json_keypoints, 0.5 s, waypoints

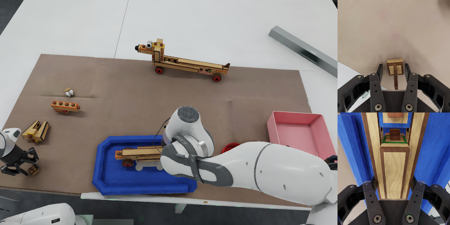R 328 23 70, -2 21 -98, -99 -11 0, 64. L 230 605 19, -19 -18 -96, 71 -70 -1, 47. Camera 0 -1 975, 51 1 -86, 6 -100 2
{"right": {"points": [330.5, -2.6, 187.3, 369.7, 27.4, 70.0, 285.8, 17.9, 70.0]}, "left": {"points": [252.8, 626.5, 135.1, 254.1, 581.0, 19.1, 206.4, 628.1, 19.5]}}

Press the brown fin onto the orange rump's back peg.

{"right": {"points": [330.1, -4.4, 185.2, 349.0, 23.0, 67.8, 304.5, 18.1, 68.0]}, "left": {"points": [253.0, 623.7, 136.6, 237.5, 594.2, 20.9, 223.2, 608.3, 20.9]}}
